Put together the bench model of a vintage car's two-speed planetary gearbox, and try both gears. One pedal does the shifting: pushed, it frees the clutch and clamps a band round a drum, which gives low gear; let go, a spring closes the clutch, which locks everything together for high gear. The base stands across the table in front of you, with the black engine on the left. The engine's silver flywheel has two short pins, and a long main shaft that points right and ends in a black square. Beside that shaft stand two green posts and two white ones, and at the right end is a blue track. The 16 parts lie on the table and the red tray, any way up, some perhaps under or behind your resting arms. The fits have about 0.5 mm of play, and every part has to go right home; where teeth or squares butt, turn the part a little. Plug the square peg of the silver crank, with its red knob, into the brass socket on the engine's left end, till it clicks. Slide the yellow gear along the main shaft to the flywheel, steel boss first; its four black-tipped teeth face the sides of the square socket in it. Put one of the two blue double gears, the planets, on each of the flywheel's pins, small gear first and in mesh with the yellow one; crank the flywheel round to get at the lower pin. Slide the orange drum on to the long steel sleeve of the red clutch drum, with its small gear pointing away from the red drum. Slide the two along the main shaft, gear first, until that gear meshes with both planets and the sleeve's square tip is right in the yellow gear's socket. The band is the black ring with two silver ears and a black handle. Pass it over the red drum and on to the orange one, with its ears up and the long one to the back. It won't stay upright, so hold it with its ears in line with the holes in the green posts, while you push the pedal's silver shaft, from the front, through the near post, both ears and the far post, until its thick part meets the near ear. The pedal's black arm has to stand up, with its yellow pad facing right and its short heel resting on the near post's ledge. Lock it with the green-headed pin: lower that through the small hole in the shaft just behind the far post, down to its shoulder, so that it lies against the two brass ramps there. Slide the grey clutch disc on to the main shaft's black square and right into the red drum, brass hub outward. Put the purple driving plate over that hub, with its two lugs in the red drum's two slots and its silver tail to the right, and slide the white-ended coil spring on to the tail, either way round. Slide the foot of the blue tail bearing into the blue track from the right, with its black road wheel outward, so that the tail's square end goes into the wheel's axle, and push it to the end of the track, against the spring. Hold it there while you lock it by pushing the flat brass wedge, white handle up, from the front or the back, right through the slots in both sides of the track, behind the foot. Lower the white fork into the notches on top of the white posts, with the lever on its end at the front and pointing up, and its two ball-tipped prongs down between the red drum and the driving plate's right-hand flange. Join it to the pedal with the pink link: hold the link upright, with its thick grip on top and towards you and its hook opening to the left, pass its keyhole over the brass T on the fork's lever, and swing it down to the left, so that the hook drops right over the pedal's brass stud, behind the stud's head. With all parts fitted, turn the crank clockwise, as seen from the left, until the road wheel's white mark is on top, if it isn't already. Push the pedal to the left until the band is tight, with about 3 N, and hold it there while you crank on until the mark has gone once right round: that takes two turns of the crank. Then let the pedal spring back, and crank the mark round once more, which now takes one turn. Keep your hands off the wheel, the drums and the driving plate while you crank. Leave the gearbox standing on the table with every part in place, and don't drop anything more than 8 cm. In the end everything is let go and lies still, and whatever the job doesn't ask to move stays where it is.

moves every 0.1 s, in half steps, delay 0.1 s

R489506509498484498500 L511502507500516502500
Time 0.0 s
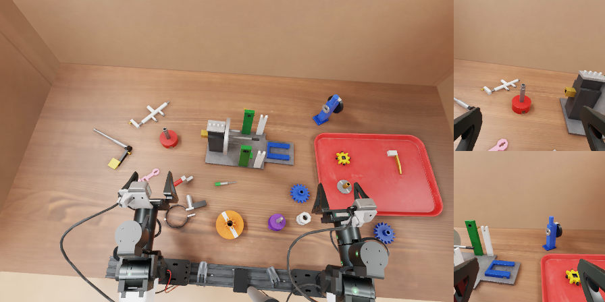C567 R577666300497498600600503503095 L452671308503505600599487498096

R478512520494470495500 L523502514501530506500
R464524527489456493500 L538508521499546508500
R448532526485444491500 L554514520497558510500
R442530521487440491500 L561518515495564512500
R439524519489438489500 L565516513497566512500
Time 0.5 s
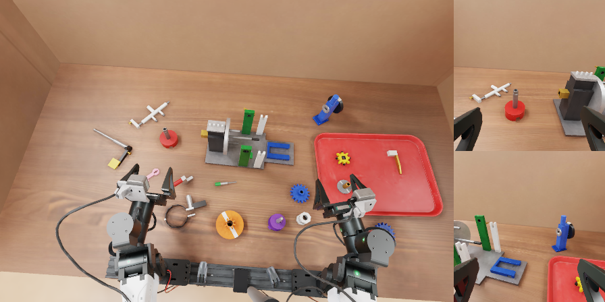C567 R575669305481502598598502519095 L454671312518504598598489482096

R441508519495438488500 L565508511501566512500
R446494521499438488500 L561498509503564512500
R450484522503440488500 L555484511507564513500
R452484522505440486500 L549470514515562515500
R456484522509442485500 L548468516517562515500
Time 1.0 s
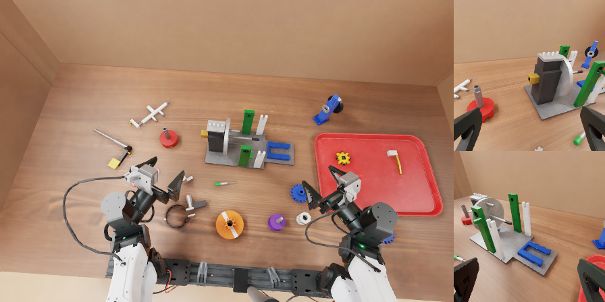C567 R566677311448515584586506551095 L463677316552512585585489449096

R458484522511442487500 L543474512515558513500
R467482513513456489500 L533470507519544512500
R476476504515470491500 L531474505519542510500
R484474499515482493500 L529478508517540511500
R490476503514488495500 L527478512517540509500
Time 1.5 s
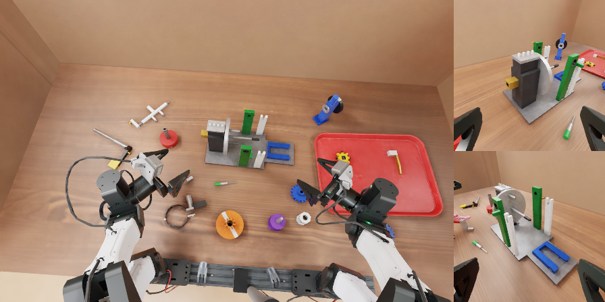C567 R561678314430519569571504570095 L469677319573514567569491428096

R492478505512490497500 L523474506519530508500
R492478505510492497500 L520476504519528508500
R494482504508494497500 L521478506517528507500
R498490502 L521478512519530506500
R500496502 L521478512519532506500
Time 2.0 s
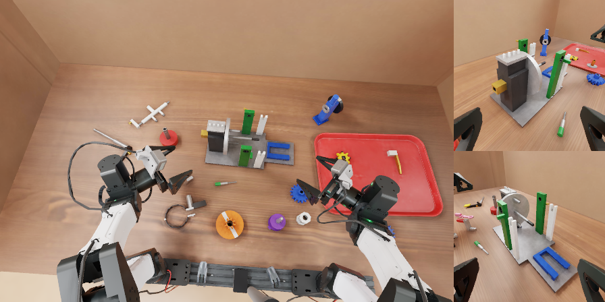C567 R560676314428517567568499573095 L472677320582515555556492418096

R500498500 L517476509521526506500
L513472507525518506500
L508474503522514504500
L506478503516510501500
L504478504514508501500
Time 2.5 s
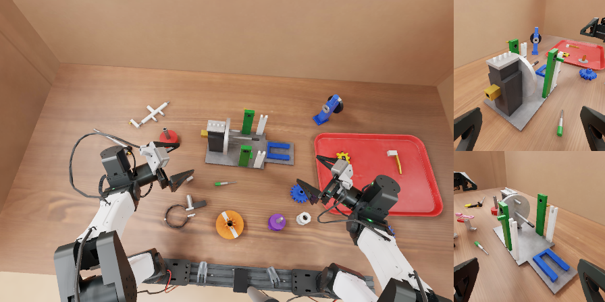C567 R560675314427516567567498574095 L474677321587516547548495413096

L504480504512508501500
L504484504508506499500
L502490502506504499500
L502496500
hold
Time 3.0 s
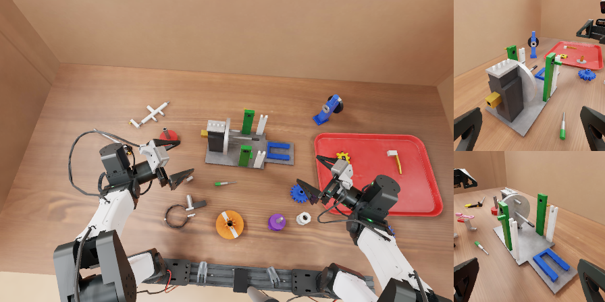C567 R560675314427517567567499574095 L474675321588514545546500411096

hold
hold
hold
L487524491491496513460
L474550480484494525460
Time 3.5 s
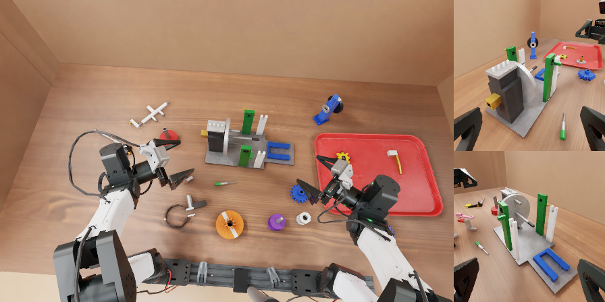C567 R560675314427517567567499574095 L475675320589514544545497411085

L462564479491492541469
L451568486504492552487
L449576484501492556494
L448582478493492555500
L448580478488492551500
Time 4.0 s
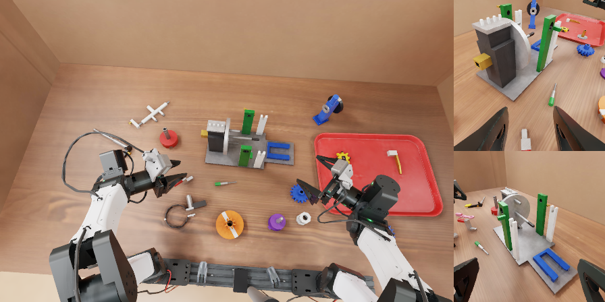C567 R560675314427517567567499574095 L470687314582538543549492413044

L452574478488492545500
L458566477487492537500
L470550478486492525500
L478548472484492519500
L481546469483492517500
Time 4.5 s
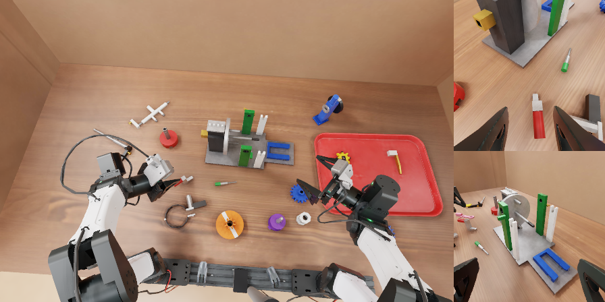C567 R560675314427517567567499574095 L463696313569557544553501415044

L483546467483494515500
L485540469485494513500
L485536469485494511500
L487536469485494509500
L487536469487494509500
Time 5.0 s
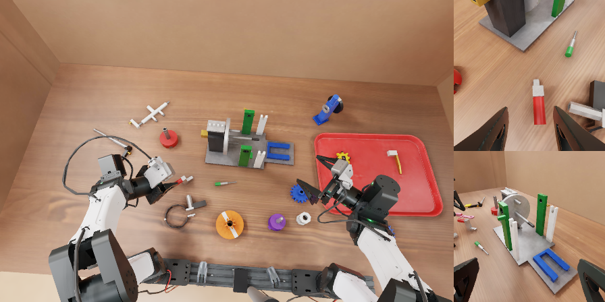C567 R560675314427517567567499574095 L461700312563565542554502416044

L489536469487494509500
L492530473489494507500
L492524477490496505500
L494520478492496503500
L496518480492496503500
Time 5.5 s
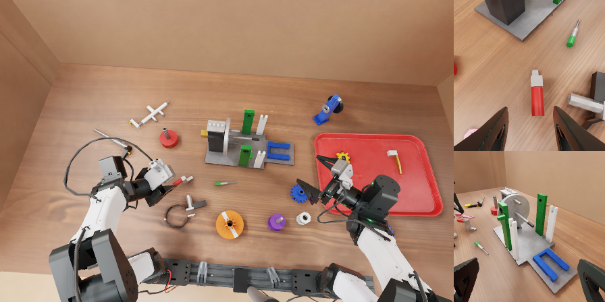C567 R560675314427517567568499574095 L459703310560569541555501417044

L496516480492496501500
L498516480492496501500
L498512482494496501500
L499508488
L498502494
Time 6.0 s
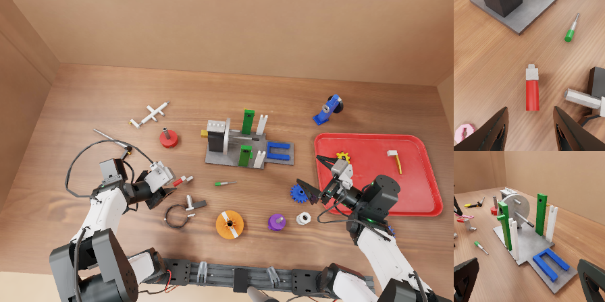C567 R560675314427517567568499574095 L459705308559570539556499417044

hold
hold
hold
hold
hold
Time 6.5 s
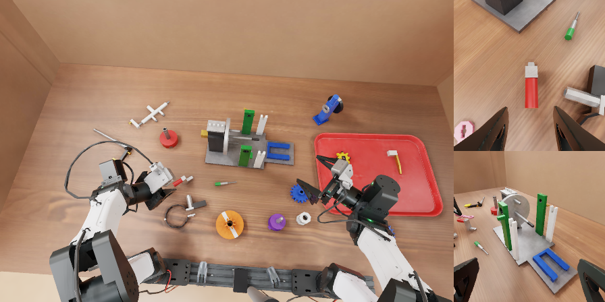C567 R560675314427517567568499574095 L459705308559571540557499418044

L517516511
L528530518500502500500
L534534517
L533538511490500495500
L529534510492498497500
L525532510492498497500
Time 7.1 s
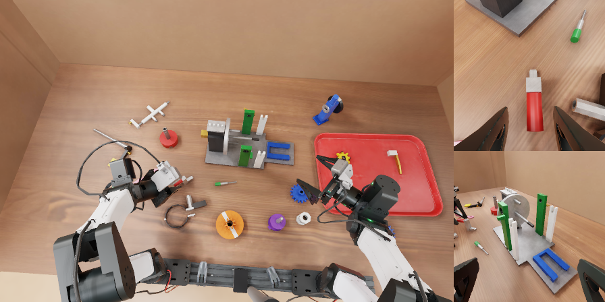C567 R560675314427517567568499574095 L463709311559570541555503417044

L521528506492498497500
L518524504492498497500
L514518503494500499500
L514518503
L515520507
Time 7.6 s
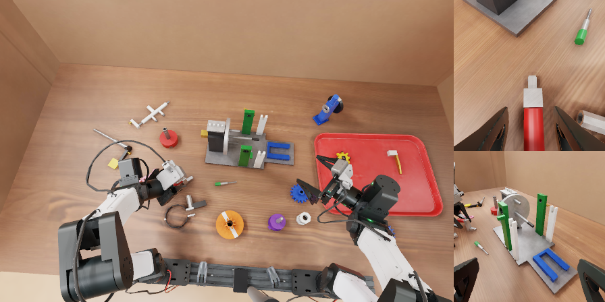C567 R560675314427517567568499574095 L465713313559570540556501417044

L517522507
L516520503
L512514499
L508510499
L506508501
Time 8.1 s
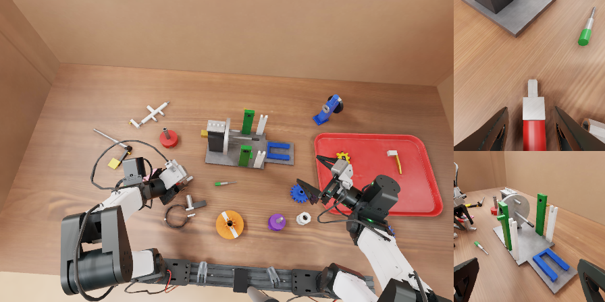C567 R560675314427517567568499574095 L467715314559570540556501417044

L508508499
L508508501
L506506501
L502504500
hold
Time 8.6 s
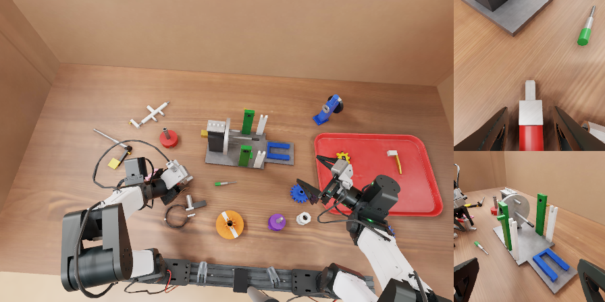C567 R560675314427517567568499574095 L468716313559571539556499417044

hold
L500500502500500500460
L500500502500500500460
L500500502500500500480
L500500502500500500487
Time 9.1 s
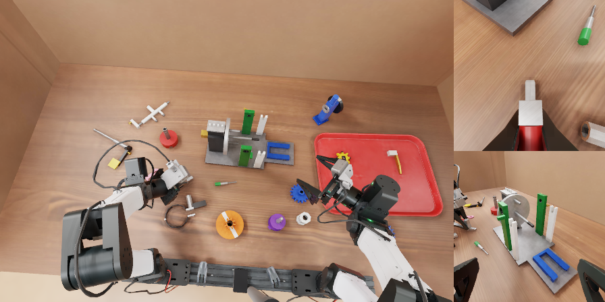C567 R560675314427517567568499574095 L468716313559571539556499417014

L500500502500500500487
L500500502500500500487
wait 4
L500476500
L500452500
L498414518504506502490
L496382549512514501490
L495396581518528500490
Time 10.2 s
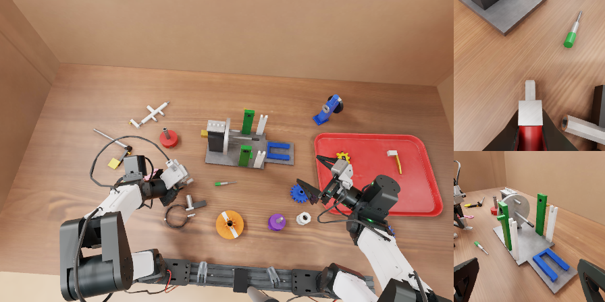C567 R560675314427517567568499574095 L468710311560573532555491417014

L498426591522542500490
L502456590518552498490
L503468586516556499490
L504464592522558496490
L502464594524558496490
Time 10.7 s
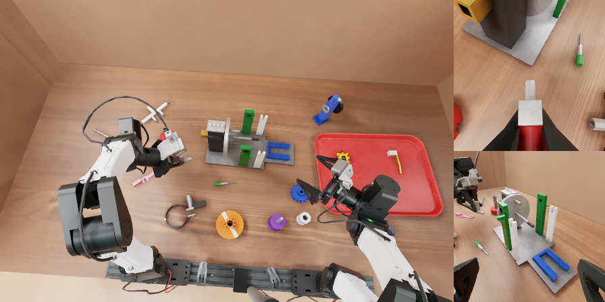C567 R560675314427517567568499574095 L467700328566573516534489407014

L503466588524554496490
L503470580524550494490
L503472564522542494490
L507476554522536494490
L512478543518530495490
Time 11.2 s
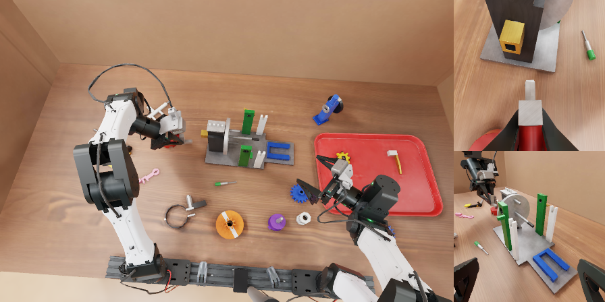C567 R560675314427517567568499574095 L466697344570572498505492400014

L513482535516526495490
L512484529512520497490
L508486523510516497490
L505486516510512497490
L509490507508508497490
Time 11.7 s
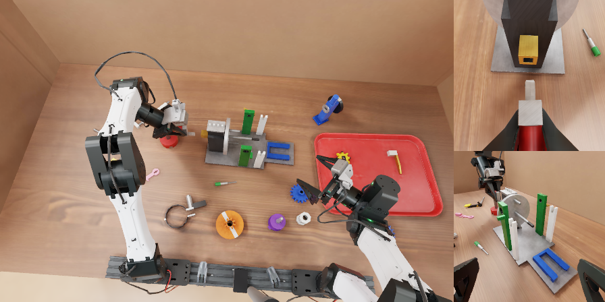C567 R560675314427517567568499574095 L468696350570571492493496400014

L512490503506506498490
L516490501504506498490
L516490503504504498490
L510490503
L504490504
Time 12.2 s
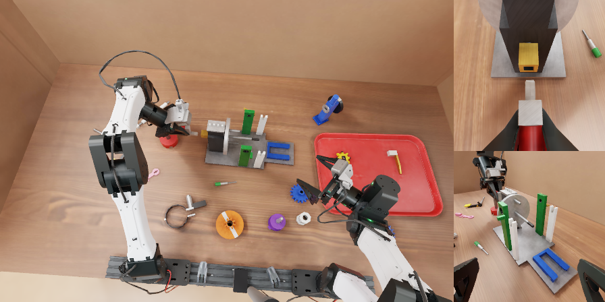C567 R560675314427517567568499574095 L471695350569571490489497401014

L500490502
L500490502
L500490502
L500490504
L500490504
L500490504
L500492504
L500492504
L500494502
L500496502
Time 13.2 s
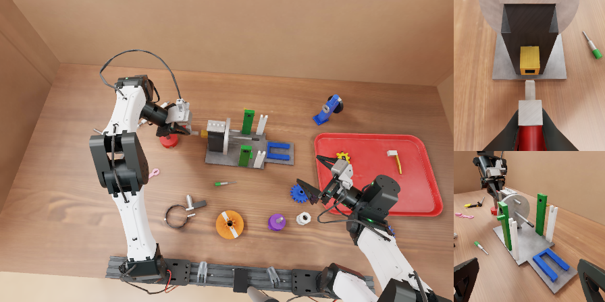C567 R560675314427517567568499574095 L471695350570571491489498401014

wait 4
L502498500
L506498499
L508498497
L512498497
L512498495
L511496493
L509496493
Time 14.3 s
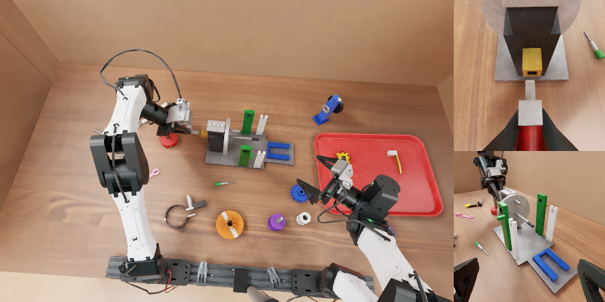C567 R560675314427517567568499574095 L472695351570571491489499401014

L507498493
L507498493
L507498493
L507498493
L503496492
L501496494
L500496498
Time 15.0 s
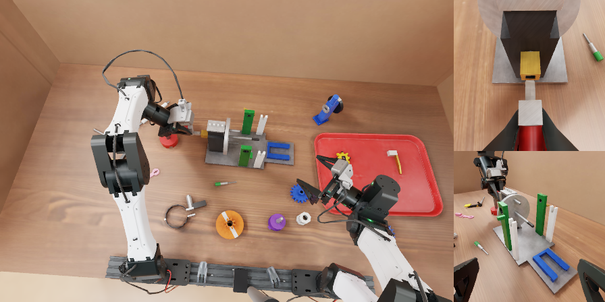C567 R560675314427517567568499574095 L473695350570571491488498401014

hold
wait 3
L502500500
L506500499
L508500499502500498490
L510498499
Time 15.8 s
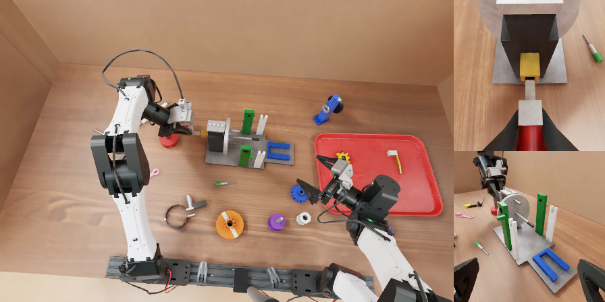C567 R560675314427517567568499574095 L473695350570571491489499401014

L510498499
L510498499
L506498499
hold
hold
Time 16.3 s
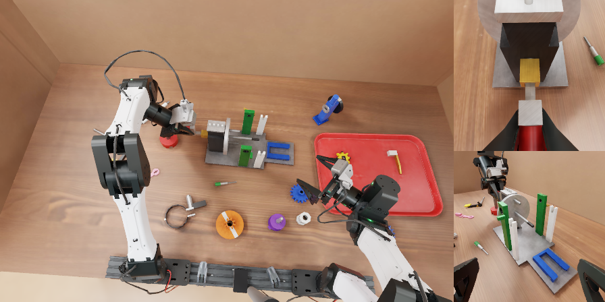C567 R560675314427517567568499574095 L475695350571570491489499401014

hold
L508498499
L512498499
L518498498
L520498498
L518500498
L516500499
L516500499
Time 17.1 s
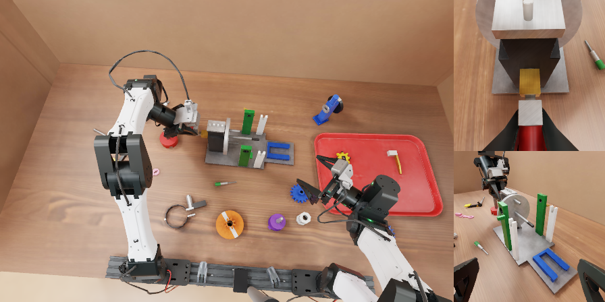C567 R560675314427517567568499574095 L478695350570571491488500401014

L516498499
L518498498
L518498498
L520500498
L526500498
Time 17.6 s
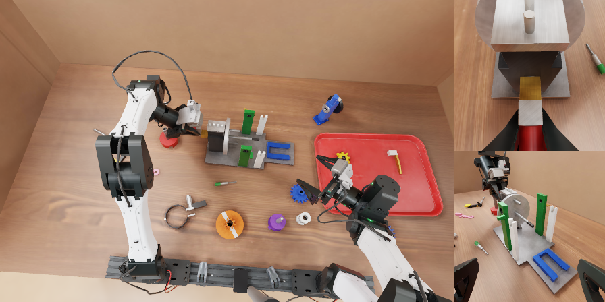C567 R560675314427517567568499574095 L480695350570571492489499401014

L524500498
L524500498
L524500498
L524500498
L524500498
L524500498
L524500498
L524500498
R511508507495496486487 L514500499500502498490
R521518514490492471487 L504500502500500500490
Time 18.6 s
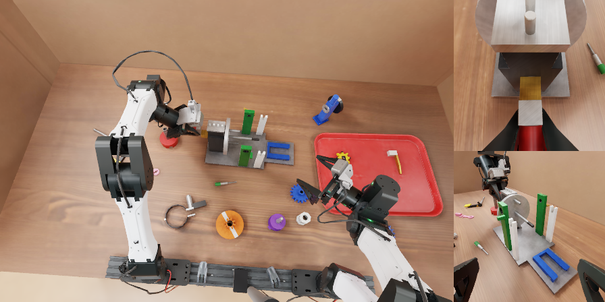C567 R560676314427519566567502574092 L480695350569572493490499400014

R530510526500486452493 L504500502500500500524
R541508535511484441500 L506500499500500500524
R543516537513482437500 L504500500500500500517
R545524536511482437500
R545530534507480437500 L488492501
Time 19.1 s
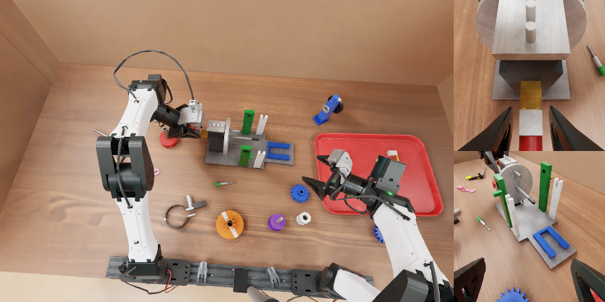C567 R564679316429544555561500579083 L481694350570571493490500400036

R545534530501480438500 L478484502
R545534530497480440500 L466458505
R543534529493480440500 L455436514
R540536527491482443500 L448432524512490497500
R542538525489482443500 L450442528514484495500
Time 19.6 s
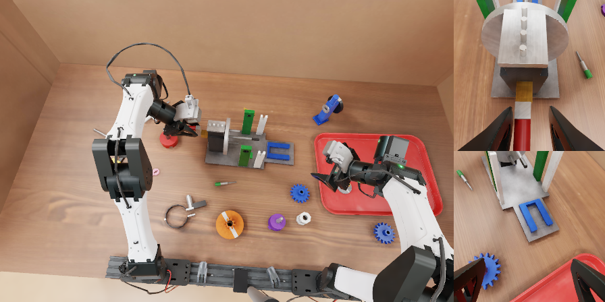C567 R572683321444569545550485585083 L478686349570571492491497400036

R542540525485484445500 L464460523513472487500
R544538524483484445500 L476462522514464481500
R544538522483484445500 L484466503508458473500
R546538522483484445500 L489474489499458468500
R546538522481484445500 L490480473495458462500
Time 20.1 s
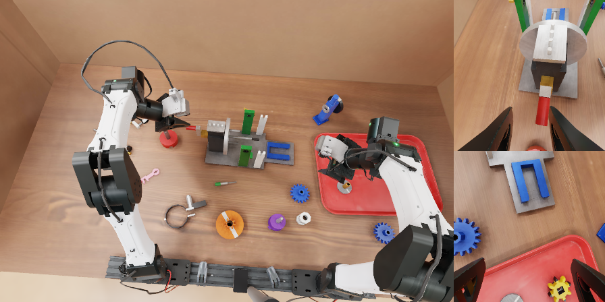C567 R578688325464587534536479591083 L473679353575565513507512401036

R548536520481484443500 L489480465492460458500
R548536520481484443500 L491480447490464453500
R548534520479484444500 L494478434490468449500
R546532518480486450500 L499486420488476449500
R544530516482488451500 L503490411486484451500
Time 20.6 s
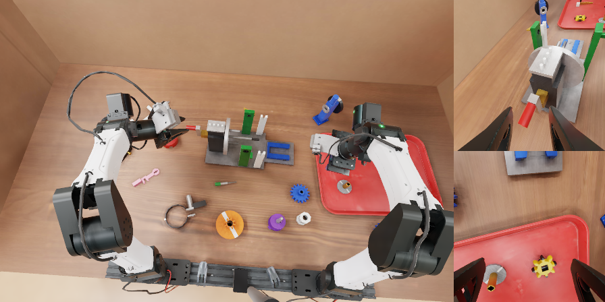C567 R586693330494598521519481596083 L472674344583540539535516408036

R539526513485490459500 L503496419484488457500
R535522513485490461500 L503502419485492461500
R533522511485490465500 L504506423485496467500
R529520510487490467500 L504510431486498471500
R525520508488490471500 L503510446488498477500
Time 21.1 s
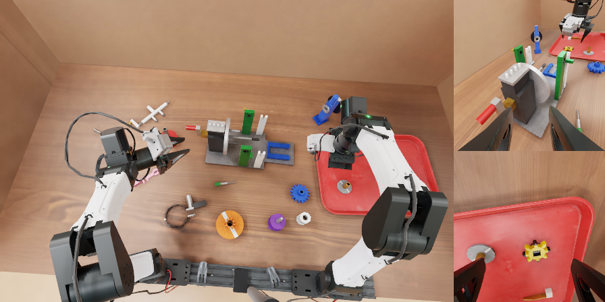C567 R592696333516598513510485598083 L474672327588520544543508410036

R518516504490492479500 L499510464486498481500
R523518508488490473500 L495510482487498487500
R525520512485490469500 L492510499489496493500
R525524512483488467500 L490510503492496497500
R521522506486492475500 L488512505492496499500
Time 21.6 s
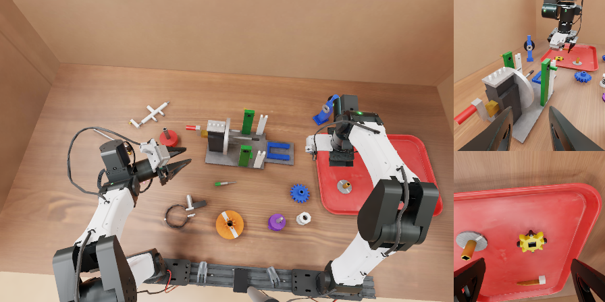C567 R596698335530595510504489599083 L476671321590513542542502409036

R520516504488492477500 L488512505494496499500
R519514506488492477500 L489510509496494500500
R519516508486490475500 L491510509
R519520508486490475500 L495512506
R519520508486492475500 L496512504
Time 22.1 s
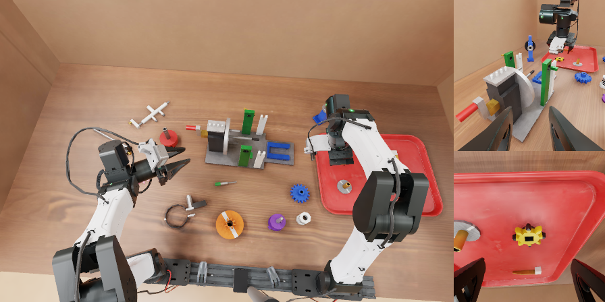C567 R599700337541591506500493600083 L475671321589513543543501410036

R514514505488492481500 L496510504
R510510503491494487500 L498508502
R506508501493494491500 L498506502
R504510502493496493500
R502512500494496495500
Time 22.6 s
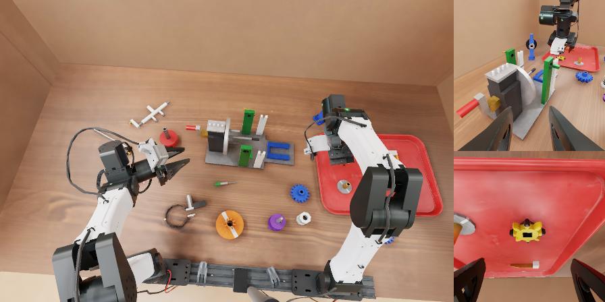C567 R600700337547588504498496600083 L475673321589513544544499410036

R500512500494496495500
R500512500494496497500
R502506500
hold
hold
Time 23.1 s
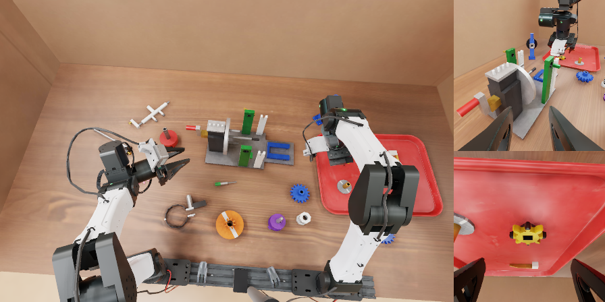C567 R601702337549587503496499600083 L475673321589514544544499410036

hold
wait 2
R512522499
R522538498500504500500
R526548494
R529554482492504501500
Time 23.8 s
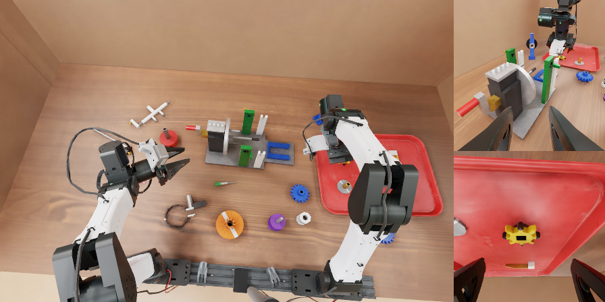C567 R601703340550587505496496600083 L475673321589514544544499410036

R528550480492502501500
R522544480494502501500
R518538480494502501500
R516536481494502501500
R512530481
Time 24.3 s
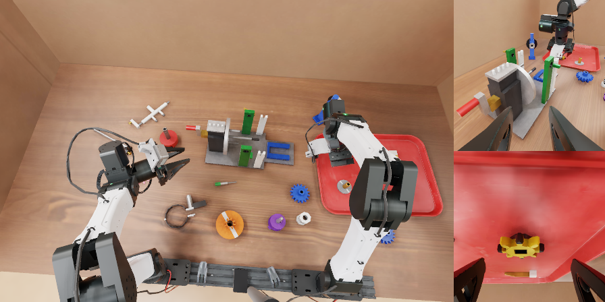C567 R605709339550587504496497600083 L475673321589514544544499410036

R514530481494502501500
R514530481
R516534481
R512530479494502501500
R510524481494502501500
